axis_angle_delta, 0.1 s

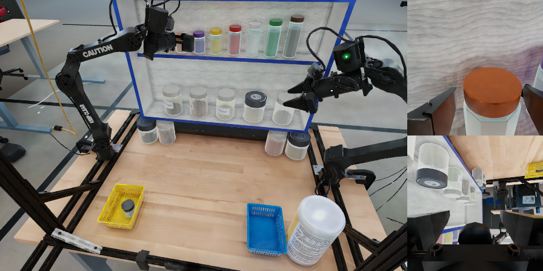R 58 -252 349, 23 83 -50, -96 27 0, 80. L 265 148 452, 94 -26 -21, -26 -96 0, 57. Camera -604 -89 740, 74 14 -66, 16 -99 -2

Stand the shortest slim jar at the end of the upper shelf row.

right position: 0.0 0.3 -0.3; rotation: -0.87 0.43 0.24 0.9; gripper: 8.0
left position: -0.4 0.1 0.2; rotation: -0.40 0.85 -0.34 0.3; gripper: 5.8
